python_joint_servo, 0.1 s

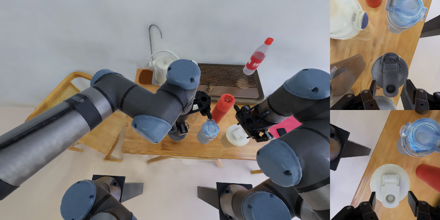R joints -62 -55 -134 -81 90 -87, 278 -301 188, 0 0 -100, 91 42 0, 61. L joints -121 -81 -116 -73 90 43, 287 -24 203, 0 0 -100, -96 -28 0, 58. Camera 71 -2 752, 45 6 -89, 6 -100 -3
right.servo_j([-1.080, -0.962, -2.330, -1.422, 1.572, -1.519])
right.gripper.move(0.061)
left.servo_j([-2.109, -1.421, -2.022, -1.268, 1.574, 0.746])
left.gripper.move(0.058)

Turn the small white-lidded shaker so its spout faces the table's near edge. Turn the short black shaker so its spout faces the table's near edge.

right.servo_j([-1.079, -0.977, -2.391, -1.346, 1.572, -1.492])
left.servo_j([-2.110, -1.445, -2.078, -1.187, 1.574, 0.744])
